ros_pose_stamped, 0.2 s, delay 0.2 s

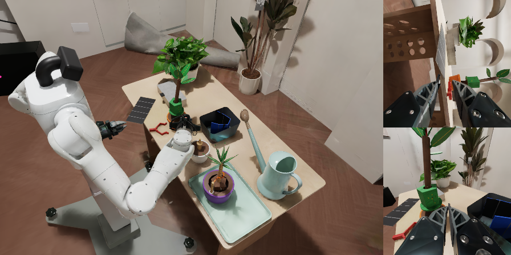R 476 -27 166, 49 83 -27, 84 -53 -9, 0. L 201 211 21, 99 10 -8, 9 -10 99, 25. Camera 83 -829 1082, 31 59 -74, 89 -46 0
right_pose: {position: {x: 0.4760, y: -0.0271, z: 0.1661}, orientation: {x: -0.711, y: -0.362, z: -0.508, w: 0.324}}
right_gripper: {position: 0.0000}
left_pose: {position: {x: 0.2010, y: 0.2106, z: 0.0208}, orientation: {x: 0.521, y: 0.516, z: 0.529, w: 0.427}}
left_gripper: {position: 0.0246}

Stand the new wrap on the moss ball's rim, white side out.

right_pose: {position: {x: 0.4760, y: -0.0271, z: 0.1662}, orientation: {x: -0.711, y: -0.362, z: -0.508, w: 0.324}}
left_pose: {position: {x: 0.1994, y: 0.2273, z: 0.0091}, orientation: {x: 0.469, y: 0.545, z: 0.548, w: 0.427}}
left_gripper: {position: 0.0244}
